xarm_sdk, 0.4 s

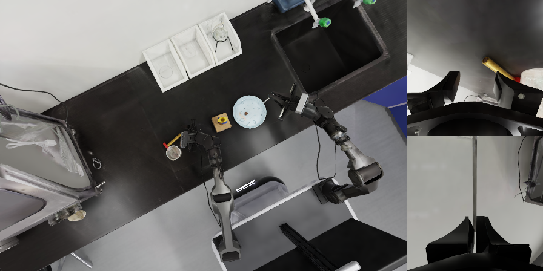R 558 -157 338, 78 63 1, -63 78 1, 2. L 621 251 49, 56 47 -68, -80 54 -28, 49. Camera 461 208 1237, 8 -4 -100, -45 -89 0
right.set_servo_cartesian([557.9, -157.3, 338.2, 43.4, 89.3, 82.6])
right.set_gripper_position(19)
left.set_servo_cartesian([620.6, 251.4, 48.7, -157.3, 42.7, -108.2])
left.set_gripper_position(471)

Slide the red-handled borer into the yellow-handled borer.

right.set_servo_cartesian([557.8, -157.2, 338.1, 37.6, 89.4, 76.7])
right.set_gripper_position(0)
left.set_servo_cartesian([608.0, 270.8, 53.6, -162.2, 46.3, -108.1])
left.set_gripper_position(464)
